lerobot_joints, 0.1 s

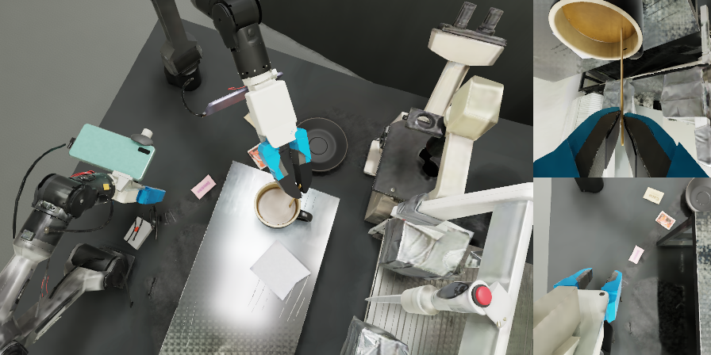R joints 86 47 -41 -2 63 137, 30 -82 95, 4 33 -94, 99 -15 -1, 51. L joints -30 86 -98 -14 60 -32, 382 -48 308, 50 -63 -59, 72 68 -12, 2. Camera 372 -244 1014, -7 27 -96, 96 26 0
{"right_j1.pos": 86.2, "right_j2.pos": 47.4, "right_j3.pos": -40.8, "right_j4.pos": -2.3, "right_j5.pos": 62.5, "right_j6.pos": 136.7, "right_grip.pos": 35, "left_j1.pos": -30.3, "left_j2.pos": 86.4, "left_j3.pos": -98.0, "left_j4.pos": -13.7, "left_j5.pos": 60.1, "left_j6.pos": -32.4, "left_grip.pos": 1}

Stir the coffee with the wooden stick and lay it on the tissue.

{"right_j1.pos": 86.2, "right_j2.pos": 47.4, "right_j3.pos": -40.8, "right_j4.pos": -2.3, "right_j5.pos": 62.5, "right_j6.pos": 136.7, "right_grip.pos": 35, "left_j1.pos": -35.9, "left_j2.pos": 87.6, "left_j3.pos": -99.4, "left_j4.pos": -8.9, "left_j5.pos": 60.0, "left_j6.pos": -39.0, "left_grip.pos": 0}
